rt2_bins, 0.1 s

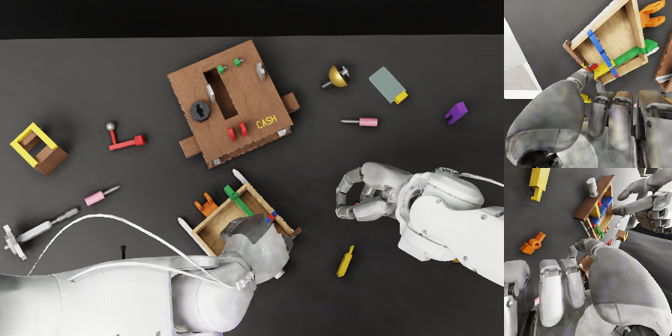R 402 -165 77, -22 63 -74, -73 40 56, 0, tips -42 -88 187, -40 -93 187, -23 -75 100, -5 -78 94, 15 -85 83. L 336 -30 82, 18 7 -98, 67 -74 7, 15, tips -39 85 193, -38 107 192, -17 77 102, 2 78 96, 21 80 84. Camera 260 -6 1026, 23 -3 -97, -11 -99 0

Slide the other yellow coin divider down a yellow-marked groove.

0 126 129 126 121 122 139 255 128 128 128 128 128 128 128 128 128 128 128 128 128 128 128 128 128 128 128 128 128 209 128 128 128 128 128 128 128 128 128 128 128 128 128 128 128
